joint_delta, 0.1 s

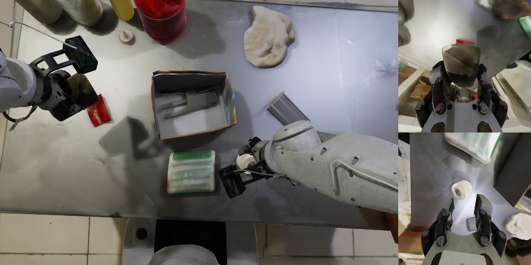R joints -131 71 109 -119 -25 -24 9, 299 -152 100, -8 19 -98, 90 44 1, 48. L joints 121 67 -96 -99 -27 -29 -26, 434 282 203, 10 -14 -99, -80 -60 0, 59. Camera 299 2 861, 9 -2 -100, 2 -100 2

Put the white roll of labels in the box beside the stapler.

R492497495498493509499499 L500500500500500500500459
